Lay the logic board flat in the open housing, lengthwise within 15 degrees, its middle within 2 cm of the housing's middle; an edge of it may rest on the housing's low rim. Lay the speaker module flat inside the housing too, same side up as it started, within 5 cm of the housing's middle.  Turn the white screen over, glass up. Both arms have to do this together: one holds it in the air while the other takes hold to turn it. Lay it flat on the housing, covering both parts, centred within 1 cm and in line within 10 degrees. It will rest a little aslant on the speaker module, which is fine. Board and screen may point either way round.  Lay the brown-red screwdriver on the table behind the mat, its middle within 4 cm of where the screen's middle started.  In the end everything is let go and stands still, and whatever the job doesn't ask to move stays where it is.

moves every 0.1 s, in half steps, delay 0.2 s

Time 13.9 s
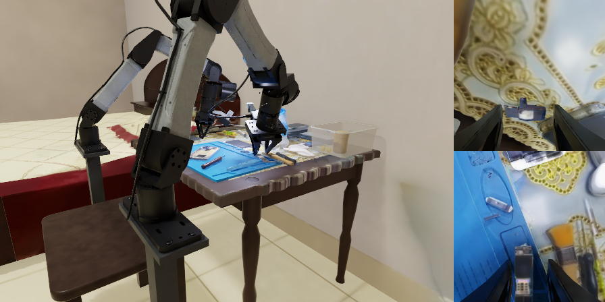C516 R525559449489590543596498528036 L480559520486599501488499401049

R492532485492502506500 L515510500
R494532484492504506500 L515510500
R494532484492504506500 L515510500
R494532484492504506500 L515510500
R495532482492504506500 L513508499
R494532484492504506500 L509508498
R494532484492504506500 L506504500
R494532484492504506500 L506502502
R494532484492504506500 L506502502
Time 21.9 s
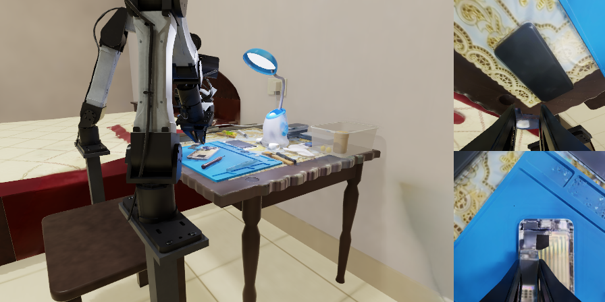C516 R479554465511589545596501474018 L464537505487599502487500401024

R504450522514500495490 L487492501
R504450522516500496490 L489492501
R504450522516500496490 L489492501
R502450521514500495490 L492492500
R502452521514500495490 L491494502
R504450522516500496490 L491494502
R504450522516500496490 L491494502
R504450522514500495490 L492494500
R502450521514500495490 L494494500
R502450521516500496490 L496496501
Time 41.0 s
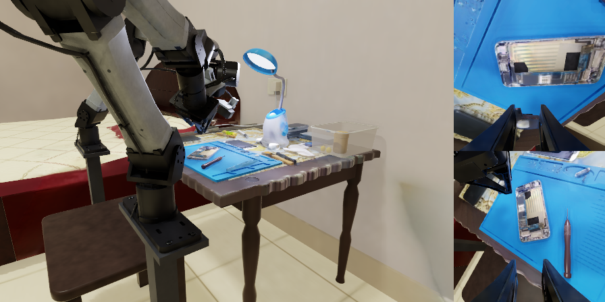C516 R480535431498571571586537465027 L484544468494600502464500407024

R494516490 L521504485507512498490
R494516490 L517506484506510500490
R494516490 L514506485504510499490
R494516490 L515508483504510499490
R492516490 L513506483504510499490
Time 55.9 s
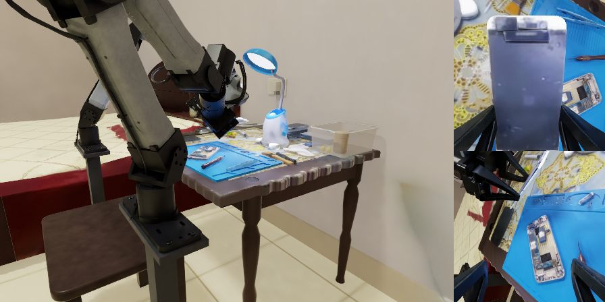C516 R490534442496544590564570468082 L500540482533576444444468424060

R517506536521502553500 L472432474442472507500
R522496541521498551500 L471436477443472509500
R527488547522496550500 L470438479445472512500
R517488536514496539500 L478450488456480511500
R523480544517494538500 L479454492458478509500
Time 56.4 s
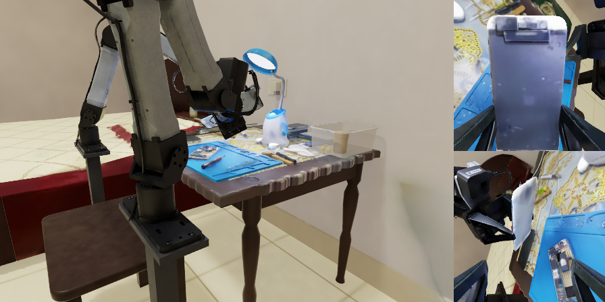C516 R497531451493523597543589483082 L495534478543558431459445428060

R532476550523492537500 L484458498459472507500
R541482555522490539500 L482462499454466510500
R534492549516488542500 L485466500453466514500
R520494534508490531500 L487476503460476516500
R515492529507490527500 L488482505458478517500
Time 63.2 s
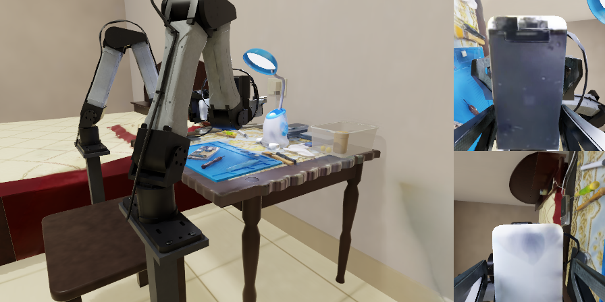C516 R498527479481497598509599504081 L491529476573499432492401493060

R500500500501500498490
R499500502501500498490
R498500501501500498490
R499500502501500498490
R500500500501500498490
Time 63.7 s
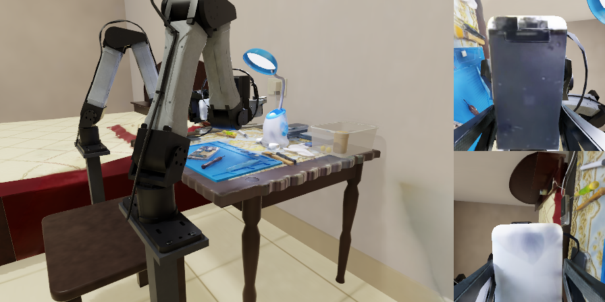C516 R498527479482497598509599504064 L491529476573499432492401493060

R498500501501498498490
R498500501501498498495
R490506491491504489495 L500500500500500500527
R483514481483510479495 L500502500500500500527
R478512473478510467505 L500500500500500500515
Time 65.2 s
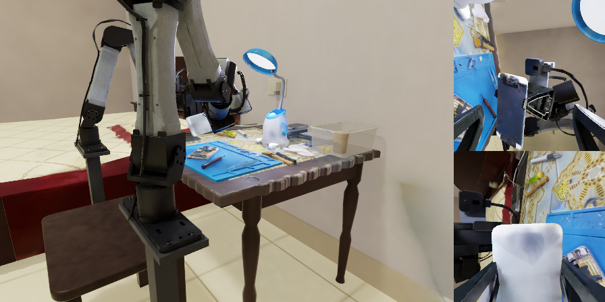C516 R491537468492540591541585467060 L484529490575502434495401492086

R496480505484488454500 L443470511520504489500
R498478506484484454500 L467488499515504492500
R498480506482482453500 L483500493510504494500
R498480506482480453500 L491502489505502495500
R500478508484480454500 L492500492
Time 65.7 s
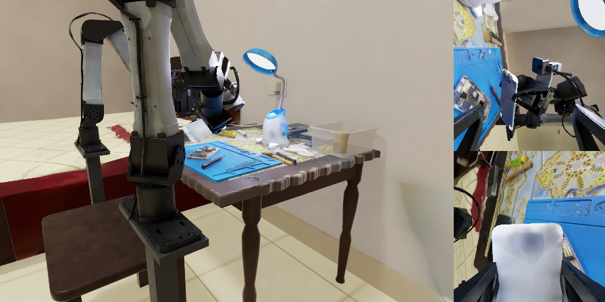C516 R487541463496560580561565454060 L476526495575509434499401485086

R500490508481478457500 L492500492
R502502509480478461500 L490500491
R505500514487484472500 L490500491
R503506511483482472500 L490500491
R498510506475478470500 L490500491
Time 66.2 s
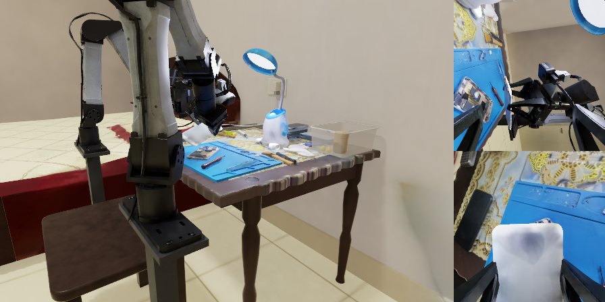C516 R485543459501574567579540454060 L476526495575509434497401484086

R494510507474474468500 L490500491
R497504512478474467500 L492500492
R502502515487480473500 L494500492
R503502513485480477500 L496498493
R501504511483480479500 L496498493
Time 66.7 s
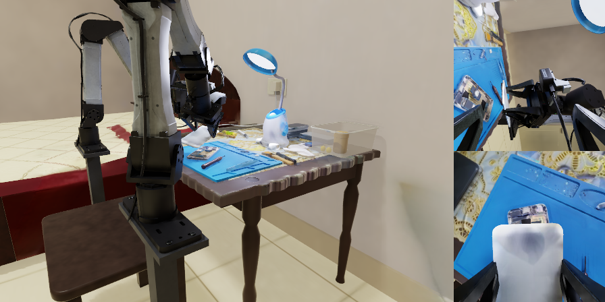C516 R483545456505585553590518461060 L475526495575509434498401484086

R500502515488484482500 L495498495
R502500517492486485500 L497498495
R500502515489486487500 L497498495
R500500515494492492500 L497500495
R502496517501496498500 L497500495
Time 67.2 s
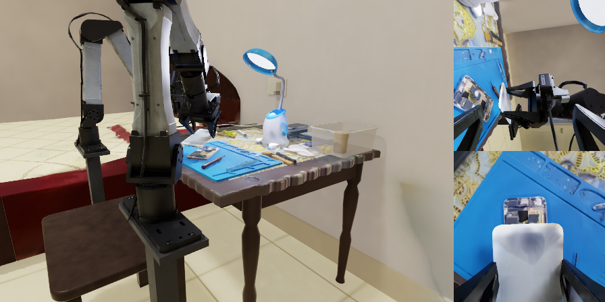C516 R483546454510589544595505470060 L475526495575509434497401483086

R503496518 L497498495
R502496515 L497498495
R502496517 L497500495
R502496517 L497500495
R502496517 L497500495
R502496515 L497500495
R502496515 L497500495
R502496515 L497498495
R502496515 L499498496
R502496517 L499498496
R500498515
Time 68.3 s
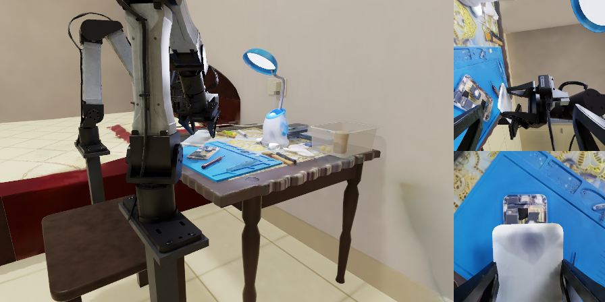C516 R483546454510590543596502472060 L475526495575509434497401483086

R500500508
R500502506
R500500506
R498502506
R498500508
R498500506
R500502506
R500502506
R498500506
R498502506
R503516526495498503500
R509532544491498504500
R510542553489498503500
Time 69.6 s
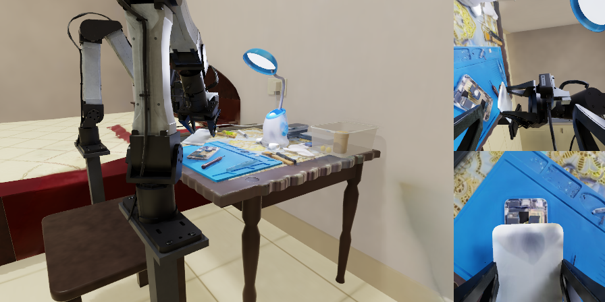C516 R483546455510589543596502472060 L475526494575509434497401483086

R511542542488498505500
R509534536491500504500
R506520522495500505500
R503522511493500504500
R503524505493500504500
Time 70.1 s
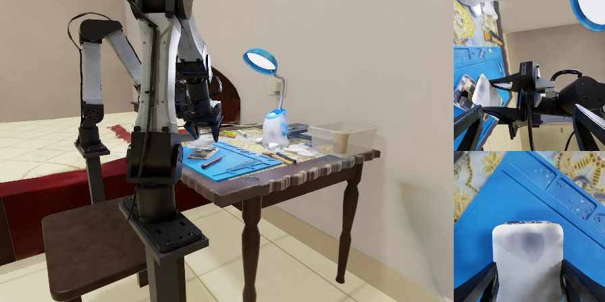C516 R485553465510592538596501473060 L475526494575509434497401483086

R503526505493500504500
R502526501493500504500
R502524499493500504500
R501522496493500504500
R501522496493500504500
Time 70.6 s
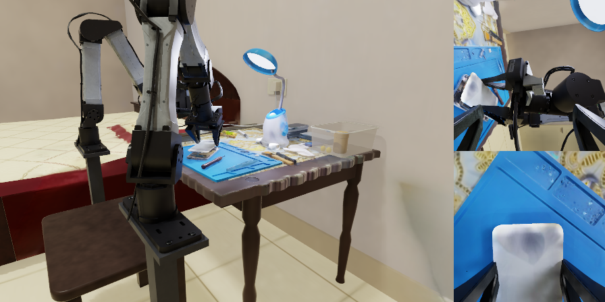C516 R485556466509593535596501473060 L475526494575509434497401483086

R501512496495502503500
R499504496498502499500
R499502496
R499502496
R501502496
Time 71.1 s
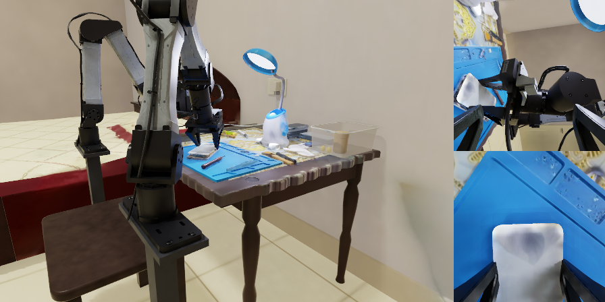C516 R485558465509594533596500473060 L475526494575509434497401483086

R501502496
R501502496
R501502496
R501502496
R499502498
R499502498
hold
R501502496
R501502496
hold
R499502498499502502514
R499504498499502502512
R499502498499502502507
R499502498
R499476502506500500500
R500452508513498497500
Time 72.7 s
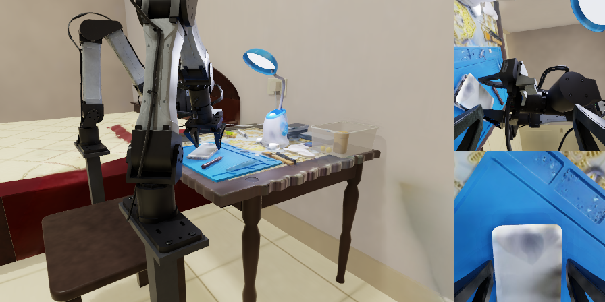C516 R485558465509594533596500473071 L475526494575509434497401483086

R504436507516500496500
R507426506519500493500
R509434475510506488500
R509444444500512484500
R510460432497516482500
R511478424495518480500
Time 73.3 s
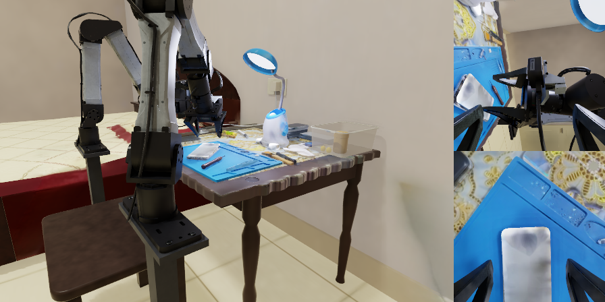C516 R486548465512591539596499471071 L475526494575509434497401483086

R515492415494522476500
R521500408490522475500
R523508417495522474500
R521514431498520477500
R518518443500516479500
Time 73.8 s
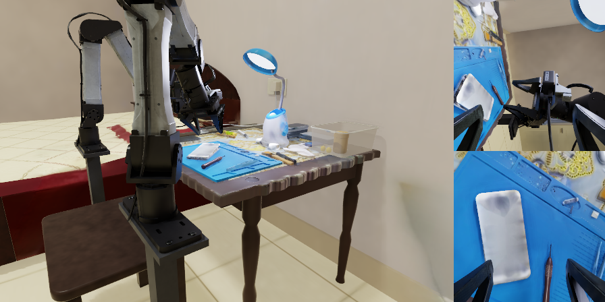C516 R488543449528590534591486462071 L475526494575509434497401483086

R516514457501514482500
R512508470500510485500
R509506475501508490500
R508508477501506490500
R506510477501506490500
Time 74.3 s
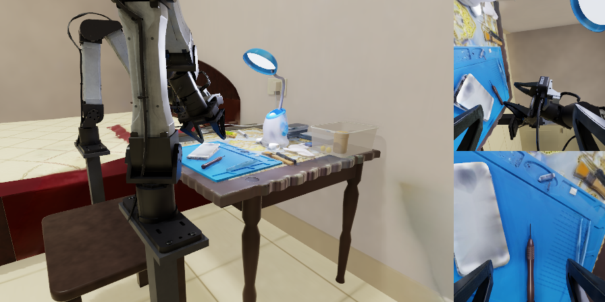C516 R490546440539587530586477455071 L475526494575509434497401483086

R504510476500506492500
R506510477502506492500
R505508481502504492500
R503506488499502496500
R502506494
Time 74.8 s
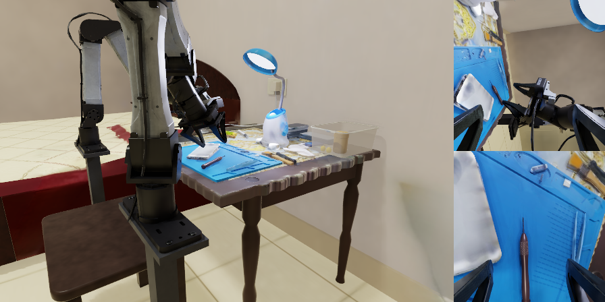C516 R491548437543586529584474453071 L475526494575509434497401483086

R501504496
R501506496
R501504496
R501504496
R501504496
R501504496
R501506496
R501506496
R501506496
R502506494
R501506496
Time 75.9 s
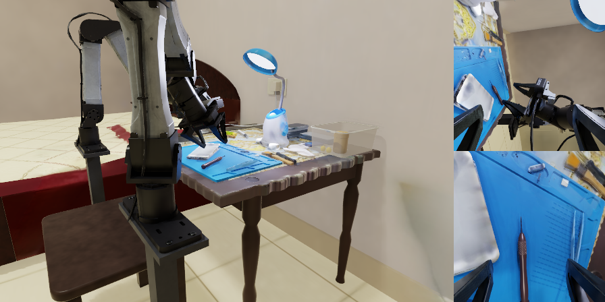C516 R491548437544585529584473452071 L475526494575509434497401483086

R499506496
R499506496
R497530482490500499460
R495550474482502499460
R494562467476504497478
R497546474482504499495
R498538479486502498500
R500536479486502498500
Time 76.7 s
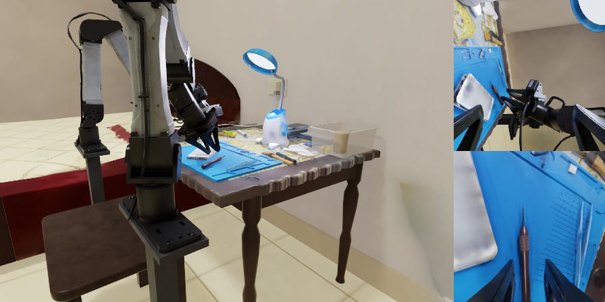C516 R490554434544587522583469454029 L475526494575509434497401483086

R500538479486500498500
R499536481488500499500
R500530484490500499500
R500530485488500499500
R500528485490500499500
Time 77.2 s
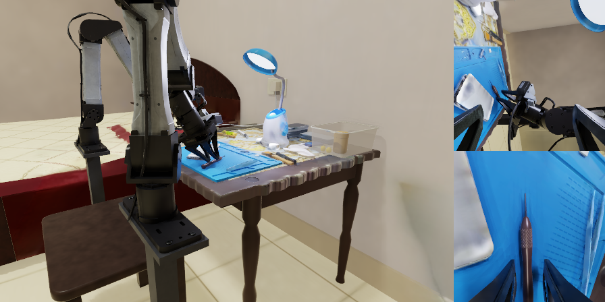C516 R490559433544588517583467455028 L475526494575509434497401483086

R500520492494500500500
R499512496495500503500
R499514496495500505500
R499514496495500505500
R497514495495500505500
R497514497495500505500
R497514497495500505500
R497514497495498505500
R497514497495498505500
R495514496495500505500
R497514495495500505500
R497514497495500505500
R497514497495498505500
R497514497495498505500
R497514497495500505500
R499510498498500501495
R500508500500500500495
R501508498500500500490
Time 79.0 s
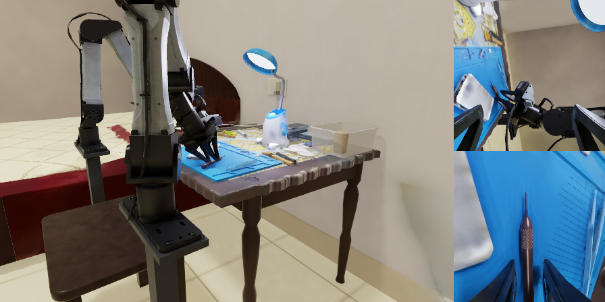C516 R490559433545587517583466456027 L475526494575509434497401483086

R503508497498500499490
R502508492496500501490
R502508492496500501492
R502508494496500501494
R502508494496500501495
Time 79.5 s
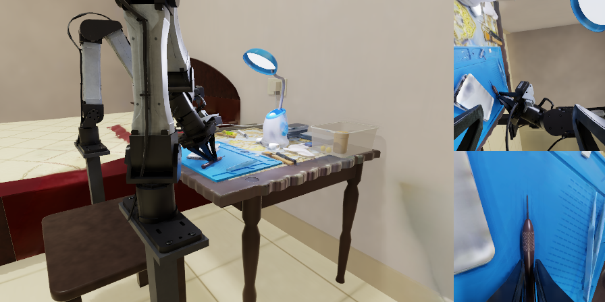C516 R490559433546587518583466455011 L475526494575509434497401483086

R502508494498500501495
R502508494498500501495
R501486498504500501505
R501464504513500499500
R500450508518500501500
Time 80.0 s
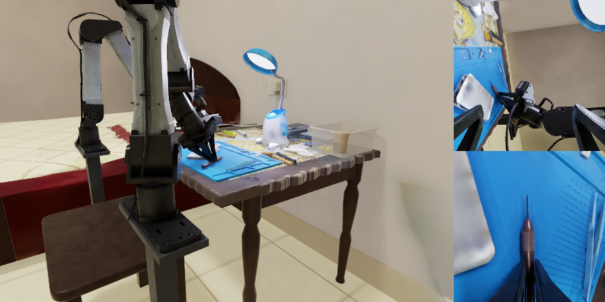C516 R490559433546587518583466455010 L475526494575509434497401483086

R502444509519500499500
R503444505519500499500
R501442504521500500500
R503444505521500500500
R502454501516500500500
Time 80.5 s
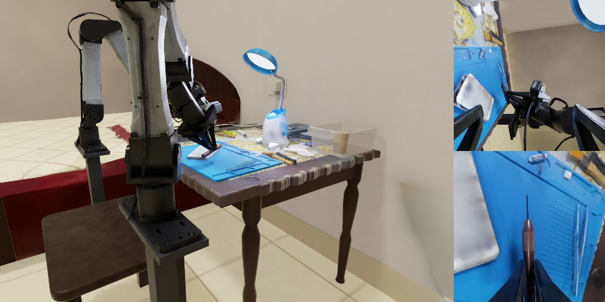C516 R490550436546584529583472451010 L475526494575509434497401483086

R502478499506500500500
R501496496
R501502496
R504504495
R504502495
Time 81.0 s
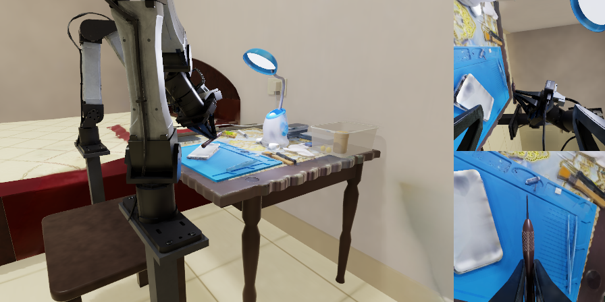C516 R491543437546581536583476449010 L475526494575509434497401483086

R502504494
R501504496
R501504496
R504504495
R504504495
R502504494
R501502496
R504504495
R504502495
R502504494
R508498525494490500500
R516494554491478502500
R517490567491474502500
R518486580493466502500
R518486586492460500500
R517490581492460500500
R516496583492458500500
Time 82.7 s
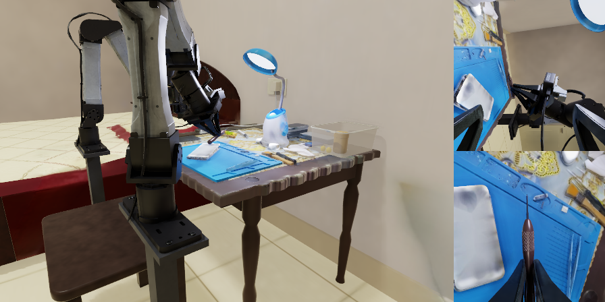C516 R494543446542583536587474459010 L475526494575509434497401483086

R517498588492454498500
R517498581494458498500
R517504581494456498500
R518506586495454496500
R517508581497458497500
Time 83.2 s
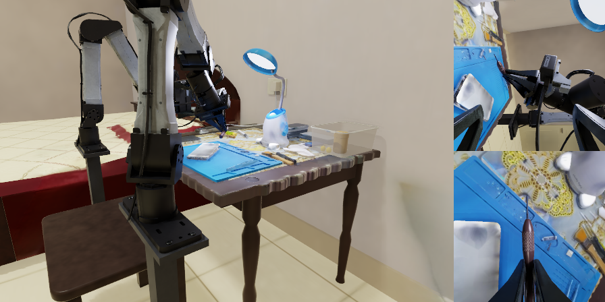C516 R499543462535585540594470481010 L475526494575509434497401483086

R518512580497456495500
R518516586497454495500
R518516580499458496500
R519524576499460496500
R521530574499462496500
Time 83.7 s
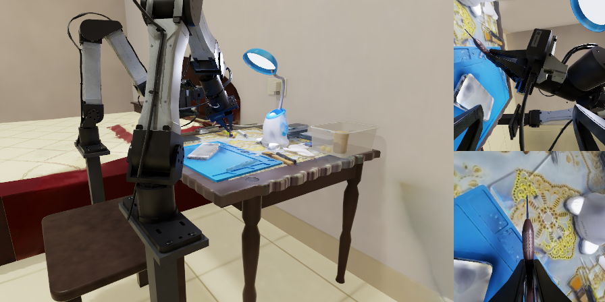C516 R503546477528585544594466505010 L475526494575509434497401483086

R523532573499464496500
R515522550499472498500
R514524531498480501500
R514524525497486503500
R517530521495490505500
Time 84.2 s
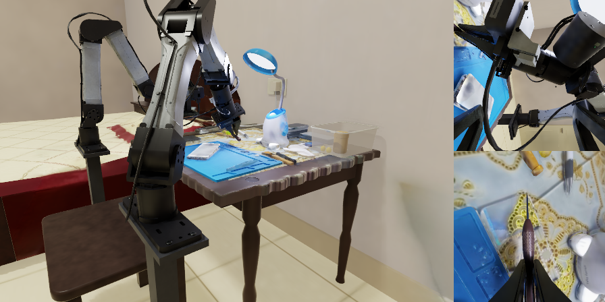C516 R508553488523586547590464523010 L475526494575509434497401483086

R513532514494492507500
R506528508494494507500
R502522507496494505500
R500520508498496506500
R500520506498496506500
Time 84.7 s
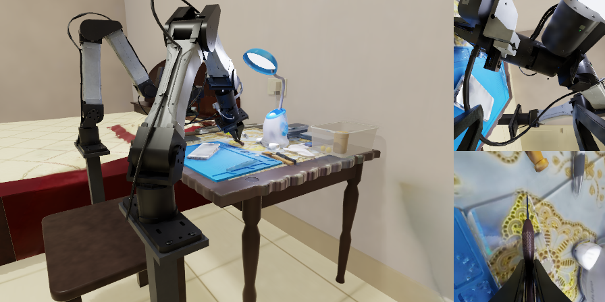C516 R510558490521587544590465526010 L475526494575509434497401483086

R500518506498496506500
R500508506
R496502505501498502500
R498502508
R498502506
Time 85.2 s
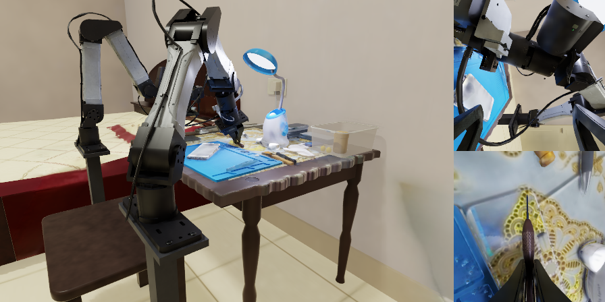C516 R510560489520588543590466527010 L475526494575509434497401483086

R500502506
R498502506
R498502506
R501502504
R501502504
R500502506
R500502506
R500502506
R500502506
R500502506
R498502506
R498502506501498502520
R498502506501498502520
R498502506501498502511
R499502504
R501474504504500499500
R503448505511500497500
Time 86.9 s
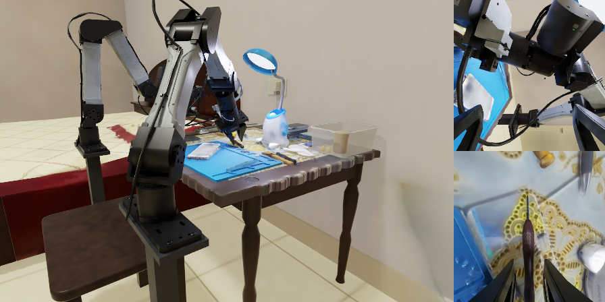C516 R510560490520588543590466527029 L475526494575509434497401483086

R483446502519502493500
R464446494525502490500
R459434460521504493500
R458428433512502495500
R477428432507504496500
R488432445507504496500
R494460467
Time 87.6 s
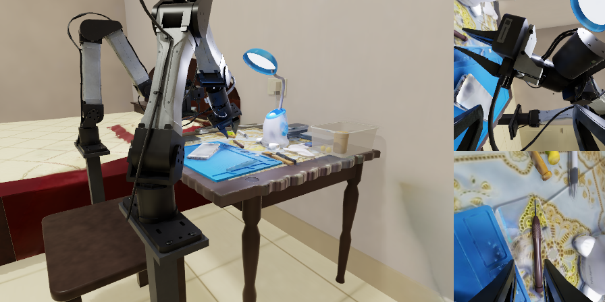C516 R504551485522582552589461523029 L475526494575509434497401483086

R497488481500500500500
R498502485
R498504485
R498504485
R498504485
R498504485
R498504483
R497500487
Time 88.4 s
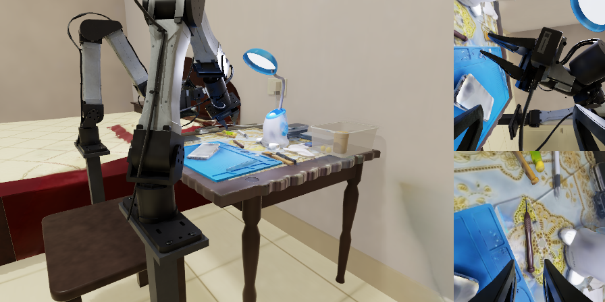C516 R503544482524580555589459521029 L475526494575509434497401483086

R498494491
R500490494
R500490494
R500490494
R500490494
R499490496
R499494498
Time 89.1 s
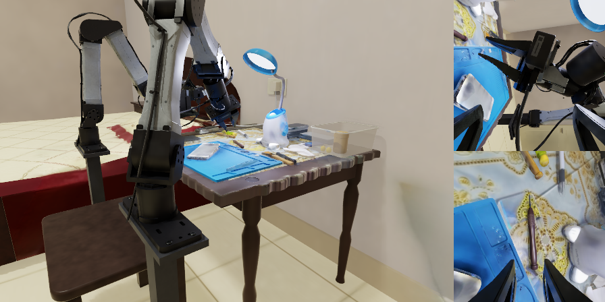C516 R503545481524581554589459522029 L475526494575509434497401483086

hold
hold
hold
hold
hold
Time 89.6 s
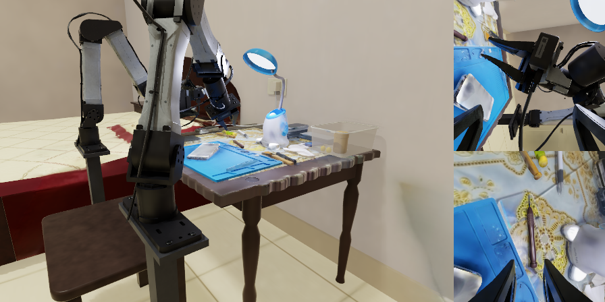C516 R503544481524580555589459522029 L475526494575509434497401483086

hold
hold
hold
hold
hold
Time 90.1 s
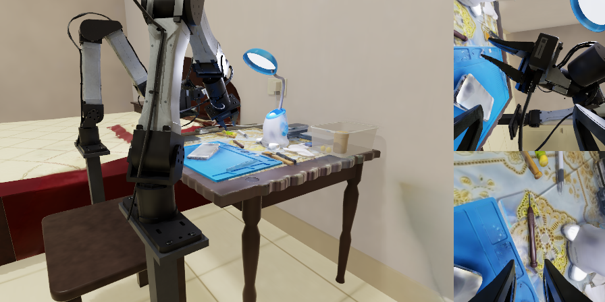C516 R503544480524580554589459522029 L475526494575509434497401483086

hold
hold
hold
hold
hold
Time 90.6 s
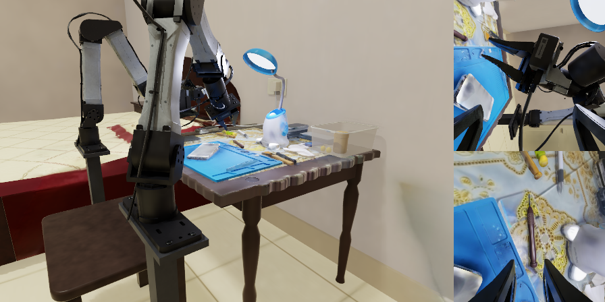C516 R503544480524580555589459522029 L475526494575509434497401483086

done
